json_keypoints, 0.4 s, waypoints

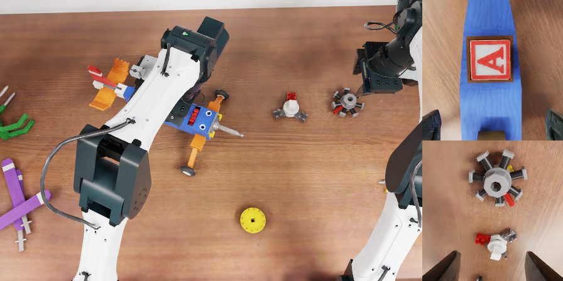R 440 -312 142, 13 17 -98, -99 -3 -13, 50. L 417 101 122, 14 32 -94, 91 -40 0, 82. Camera 24 20 904, 36 0 -93, -3 -100 -1
{"right": {"points": [425.2, -332.4, 259.0, 475.2, -310.6, 146.5, 405.5, -312.6, 137.1]}, "left": {"points": [400.2, 62.8, 234.1, 463.6, 80.2, 121.6, 370.5, 121.4, 121.5]}}

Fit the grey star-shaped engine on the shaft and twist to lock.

{"right": {"points": [442.5, -354.3, 235.0, 483.9, -339.0, 117.9, 413.7, -328.8, 115.9]}, "left": {"points": [398.9, 64.1, 235.2, 462.7, 81.3, 122.7, 369.1, 122.6, 122.5]}}
